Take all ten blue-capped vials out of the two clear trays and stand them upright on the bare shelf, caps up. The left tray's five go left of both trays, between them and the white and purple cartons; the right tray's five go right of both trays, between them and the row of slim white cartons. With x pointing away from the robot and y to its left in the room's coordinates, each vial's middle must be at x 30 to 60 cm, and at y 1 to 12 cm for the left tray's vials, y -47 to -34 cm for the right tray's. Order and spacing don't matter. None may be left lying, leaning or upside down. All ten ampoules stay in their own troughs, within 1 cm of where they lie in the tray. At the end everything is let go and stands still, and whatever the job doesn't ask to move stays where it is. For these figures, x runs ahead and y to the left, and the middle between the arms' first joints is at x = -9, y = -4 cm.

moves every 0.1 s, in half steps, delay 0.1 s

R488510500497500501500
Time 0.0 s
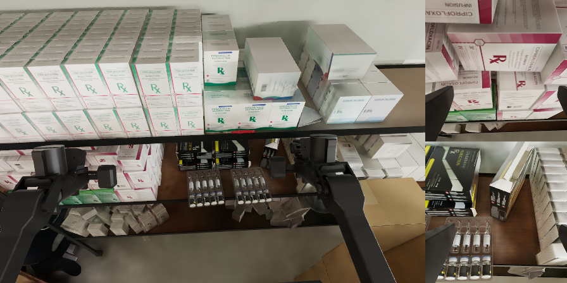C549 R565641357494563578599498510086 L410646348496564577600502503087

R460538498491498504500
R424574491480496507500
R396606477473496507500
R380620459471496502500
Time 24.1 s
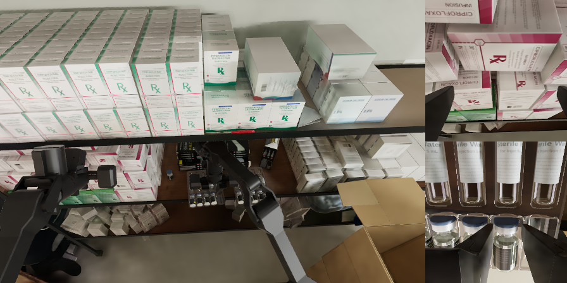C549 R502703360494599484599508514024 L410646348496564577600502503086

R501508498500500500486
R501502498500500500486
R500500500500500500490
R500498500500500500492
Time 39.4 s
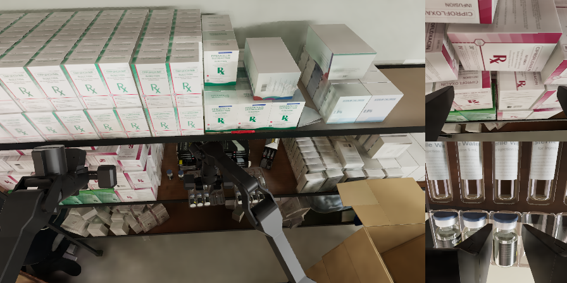C549 R496701358489599487598513513024 L410646348496564577600502503086

R501508498497498498500
R498506499
R497504501
R500506500
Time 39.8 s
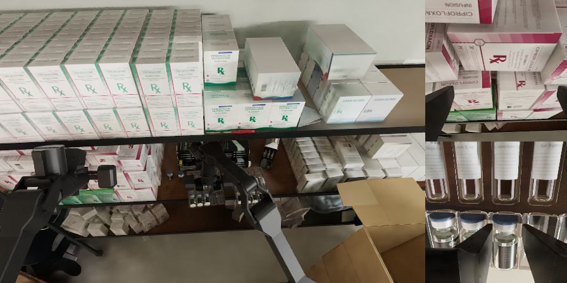C549 R495703358489598485598513513024 L410646348496564577600502503086

R498506499500500500485
R500502500500500500485
R500500500500500500491
R502502501500500500493
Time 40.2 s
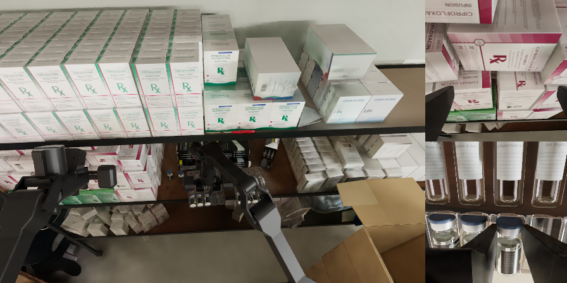C549 R495703358489598485598513513017 L410646348496564577600502503087

R501500503500500500493
R500500500500500500493
hold
hold
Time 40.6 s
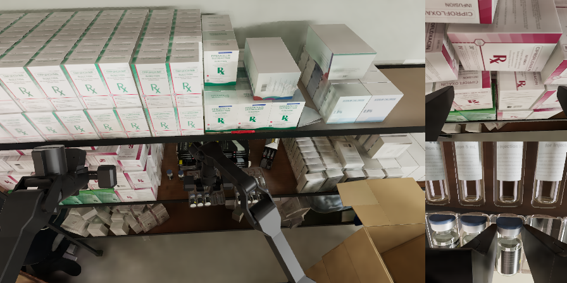C549 R495703358489598485598513513017 L410646348496564577600502503087

hold
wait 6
R499488502502500501490
R501476503506502501490
R500470504515502502490
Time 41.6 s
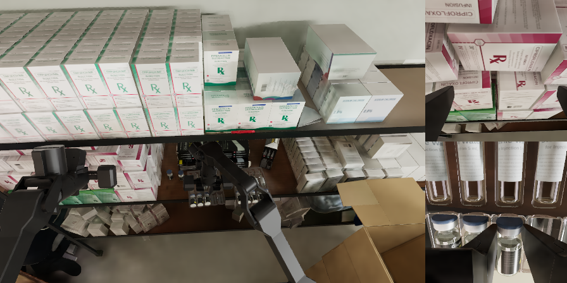C549 R495702358489598486598513513017 L410646348496564577600502503087

R501468505520504502490
R486470508526494508490
R476472514529486514490
R467474518532482516490
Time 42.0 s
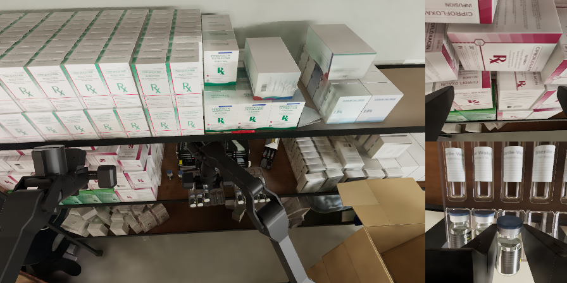C549 R493695360484599503597516519017 L410646348496564577600502503087

R466478515531482515490
R467484513527486513490
R472488512524488511490
R476492509520490509490
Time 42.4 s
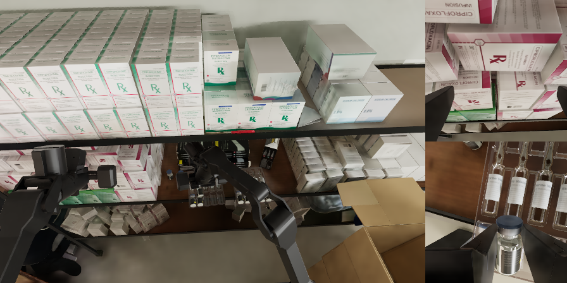C549 R486692363473594519592520532017 L410646348496564577600502503087

R474494508517490510490
R472496509519490511490
R474496508520490509490
R473498510520490509490
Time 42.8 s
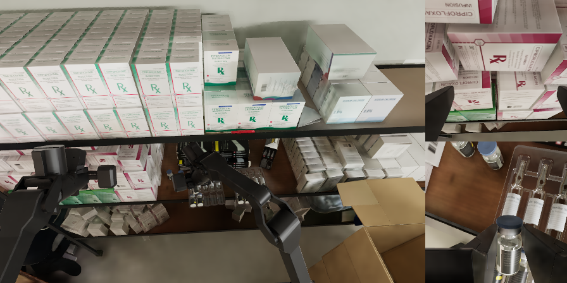C549 R481691365465589529588522542017 L410646348496564577600502503087

R472498509520488509490
R474502508518490508490
R474502508520490509490
R472502509521488512490
